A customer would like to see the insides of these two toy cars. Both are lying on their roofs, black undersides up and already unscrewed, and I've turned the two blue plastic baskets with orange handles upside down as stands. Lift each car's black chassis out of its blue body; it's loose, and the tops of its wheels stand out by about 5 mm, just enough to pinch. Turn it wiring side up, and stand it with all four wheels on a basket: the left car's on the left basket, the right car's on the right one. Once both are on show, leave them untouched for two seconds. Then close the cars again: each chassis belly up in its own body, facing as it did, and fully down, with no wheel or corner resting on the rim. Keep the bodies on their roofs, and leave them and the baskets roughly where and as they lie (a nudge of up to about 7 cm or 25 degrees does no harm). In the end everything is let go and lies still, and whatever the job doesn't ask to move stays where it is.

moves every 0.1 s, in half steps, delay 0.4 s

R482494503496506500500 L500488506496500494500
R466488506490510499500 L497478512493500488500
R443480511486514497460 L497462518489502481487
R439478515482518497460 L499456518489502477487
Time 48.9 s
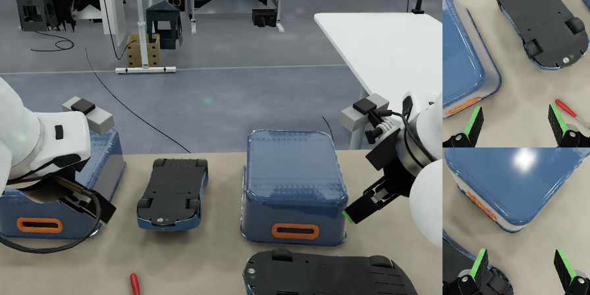C531 R560614394479583551578483560089e610505274 L446615389514586550588512454090e406505263

R435478514482520497460 L501454518489502477488
R435480514482520497460 L499456518487502477500
R435482514482518497465 L499454520487502477500
R433484512482518497475 L499452522487502475500
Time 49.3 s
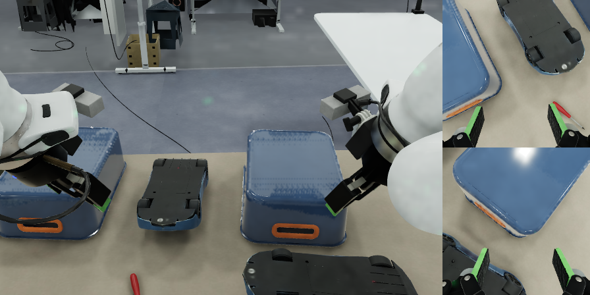C531 R550611395484588545584488553076e607505276 L445609392524586545589499454078e402505264

R433486514482520497485 L501454522487502475500
R433492514482520497495 L501456524487502477500
R433494514484518497500 L499456524489502477500
R433498514482518497500 L499456522489502477500
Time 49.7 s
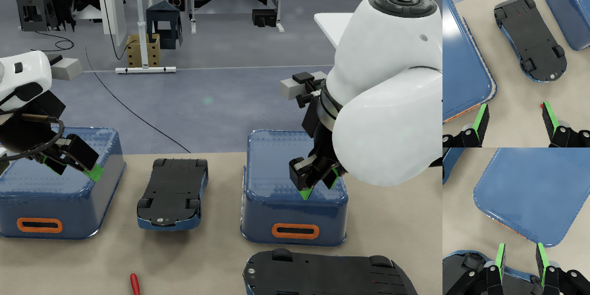C531 R538607397490593536590493544040e603505284 L444601396537585538588482455076e398505265

R431502512482520497500 L499454522487502475500
R433504512482518497500 L499456524487502477500
R433508514484518497500 L499456526489502477500
R433510512482520497500 L499456524489500477500
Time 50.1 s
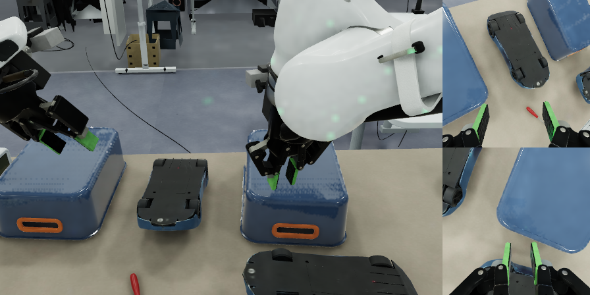C531 R522606400496597523595497530030e597509298 L443590401553580530582462458076e398505269

R431512512482518497500 L499454522489502477500
R435514514484516497500 L499456522489502479500
R443512513486516497500 L499460520489502479500
R451512509488514497500 L499466518491500483500
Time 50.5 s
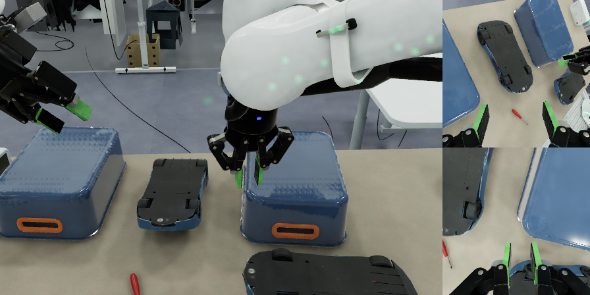C531 R510608401500599512598498518030e591515311 L443582405564573524575447461076e399505274

R461510508490510499500 L497472514493500488500
R474504504492508500500 L499482510496500492500
R478504503494506500500 L500486508496502492500
R480504503496506500500 L500486506496502492500
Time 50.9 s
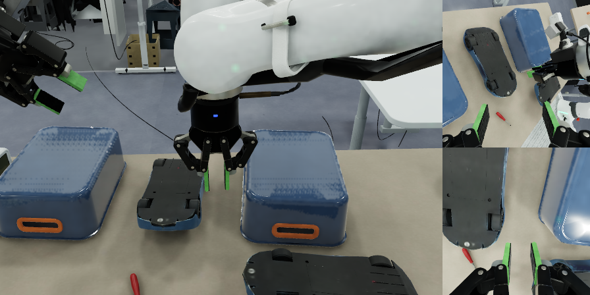C531 R497612403502600500600498506030e582526323 L442574409574565518566433466076e402506281

R480506503496504500500 L500486506498502494500
R484504503496504500500 L500488506498500496500
R484500503496504500500 L500488504498500494500
R486502501496504500500 L498488506498500494500
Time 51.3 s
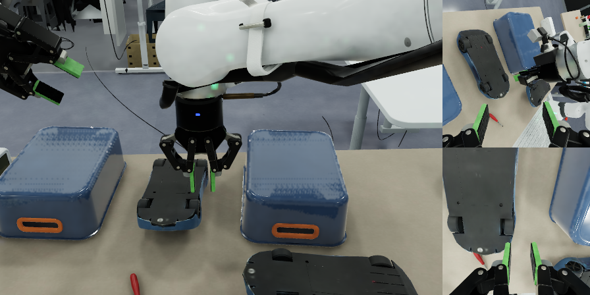C531 R491614404502600495600498499030e577533328 L442570411579560515561427468076e404507284

R486502501496504500500 L500490506498500496500
R490502501 L502494504
R492500502 L502494502498500498500
R496498500 L500496500
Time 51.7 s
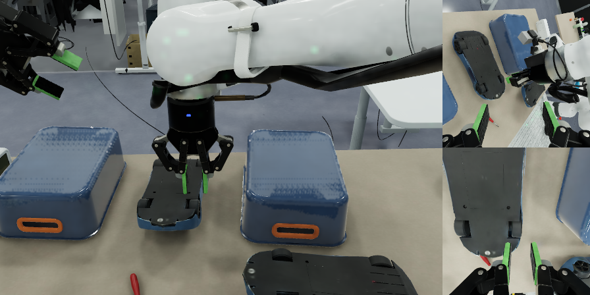C531 R489615405502600492600498497030e575537330 L441568412581557514559425469076e405507286

hold
hold
hold
hold
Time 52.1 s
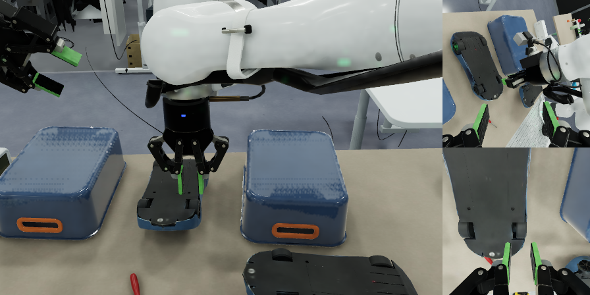C531 R487615405502600491600498496030e573539331 L442567412581557514558424470076e405508287

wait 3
R502512498498502500500
R506524498
R506530498
R502522498
R502514498498498502500
R502512498
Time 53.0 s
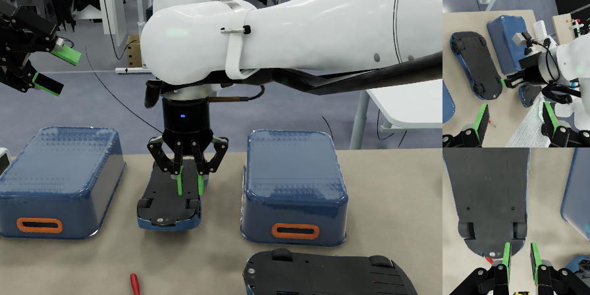C531 R487616405502599490600497495030e573540331 L442567412581556514558424470076e405508287

R502514500
R500516498
R500510498
hold
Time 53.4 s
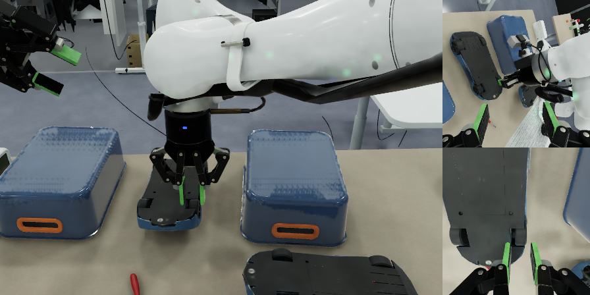C531 R488621405502599489600497495030e573540332 L442567412581556514558424470076e405508287

hold
R500502500500500500470
R500504500500500500470
R500504500500500500473
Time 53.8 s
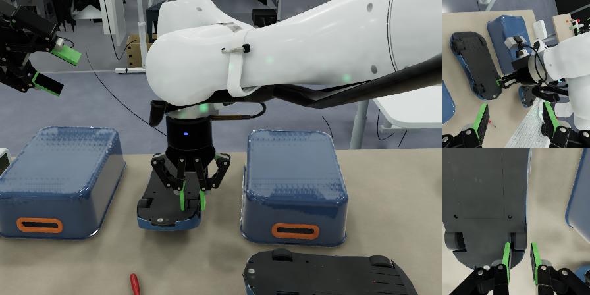C531 R488623404502599489600498495030e573540332 L442567412581556514558424470076e405508287

R500504500502500500483
R500504500502500500483
R500504500500500500483
hold
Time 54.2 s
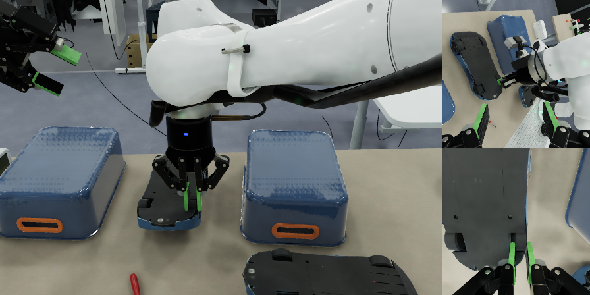C531 R488624404502599489600498495017e573540332 L442567412581556514558424470076e405508287

hold
hold
hold
R502494500 L500500500498500496500
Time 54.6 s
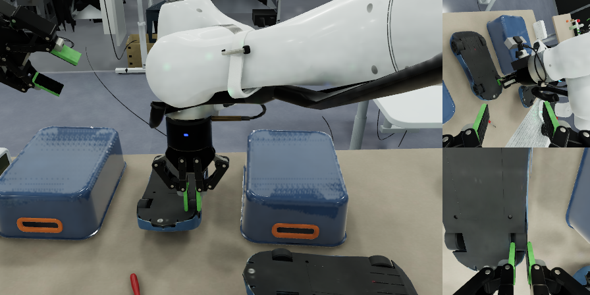C531 R488624404502599489600498495017e573540332 L442567412581556514558424470076e405508287

R502484502 L500500500496500492500
R500460504 L500500502493500488500
R498440508 L502498500491500483500
R498432504502500504490 L502498500491502481500
R500438502502500508490 L500498500491500479500
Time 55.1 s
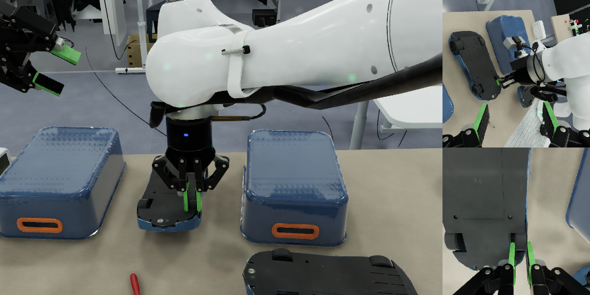C531 R488624404502599489600497495017e573540332 L442567412583554513556422471076e406508289

R506452494501500520490 L500496502489500479500
R513460491502500532490 L502498500489500481500
R519468485504502540490 L502498500489500481500
R519470481504502540490 L502496500489500479500
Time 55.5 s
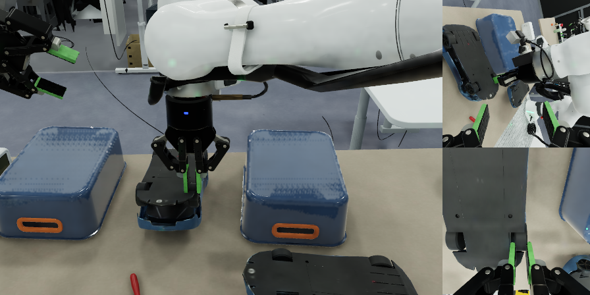C531 R488614406500599489600499495017e575538331 L442567412589545510546415476076e407509293

R513470481504500540490 L500496500489500479500
R515470483504500540490 L500498500491500481500
R515466483504500540490 L502496500491500481500
R515466483504500540490 L502496500489500479500
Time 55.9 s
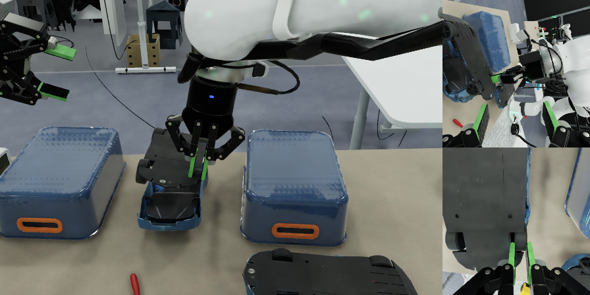C531 R491605404474596491597525494017e587525324 L442566412595531507532407484076e409512299

R513466485504500540490 L502500500489500479500
R515466485504502540490 L502498500489500481500
R515464485504502540490 L502496500489500481500
R515464485504500542490 L502496500489500481500
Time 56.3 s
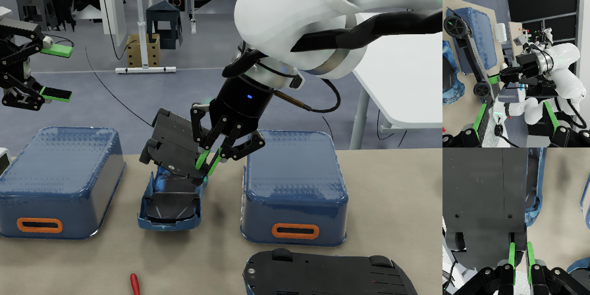C531 R494600401451587492587548495017e596516316 L442566412598519505520403490076e409514303

R513464485504500542490 L518500499493500486500
R515464485504500540490 L532498500495500490500
R513468487504502534490 L556496501
R511470487504502530490 L568498504
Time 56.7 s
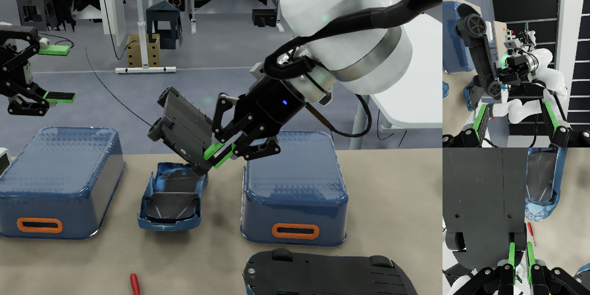C531 R497594398426567494567574495017e601511307 L442566412600504504504400498076e410516307

R509474490504500526490 L572498502
R511472491503500526490 L568498502
R511472491502500528490 L566500502
R513474491504500528490 L572500502
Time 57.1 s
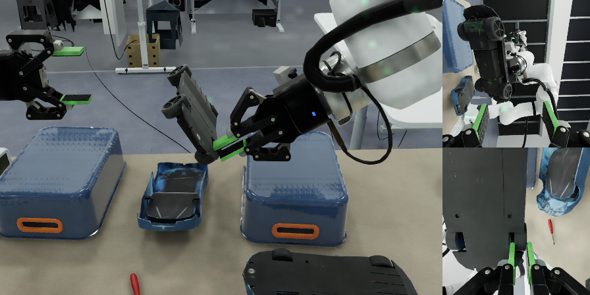C531 R500589396411546496546589496017e603509303 L452566412600500503500400500076e411516308

R513474491503502526490 L574498502
R511472491503502526490 L568498502
R509474490503500524490 L560498501
R506482494503500516490 L542500500
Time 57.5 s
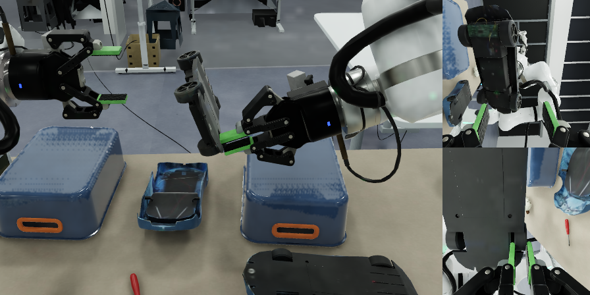C531 R502585394404528496528596497017e604509302 L467566413600500503500400500076e414515305

R504484498503500514490 L534500500
R502484496503500512490 L528498500
R504486496501500512490 L530498500
R506488498501502510490 L524498501
